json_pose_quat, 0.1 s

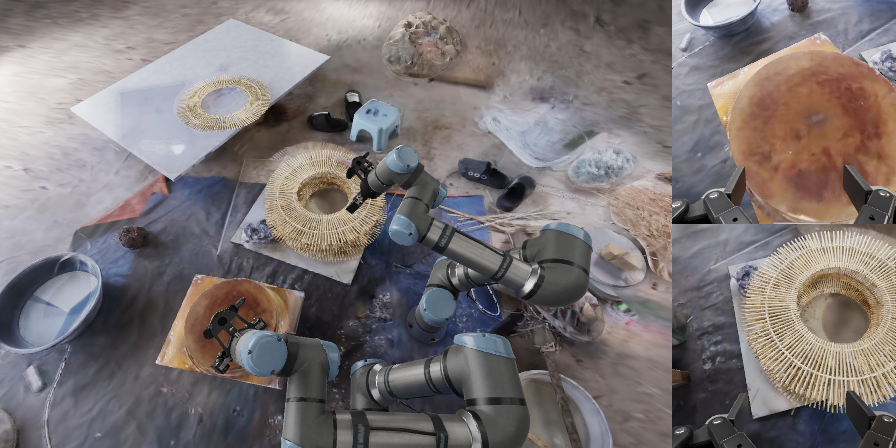R 403 -325 397, 44 1 -90, -2 -100 -2, 88. L 416 248 422, 53 2 -85, -7 -100 -7, 88. Camera 73 271 1284, 31 -46 -83, -83 -55 -1
{"right": {"position": [0.403, -0.325, 0.397], "rotation": [0.010, -0.974, 0.011, -0.227], "gripper": 0.088}, "left": {"position": [0.416, 0.248, 0.422], "rotation": [0.024, -0.960, 0.042, -0.275], "gripper": 0.088}}

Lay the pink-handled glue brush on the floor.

{"right": {"position": [0.414, -0.343, 0.388], "rotation": [0.009, -0.976, 0.011, -0.219]}, "left": {"position": [0.426, 0.225, 0.420], "rotation": [0.035, -0.955, 0.072, -0.287]}}
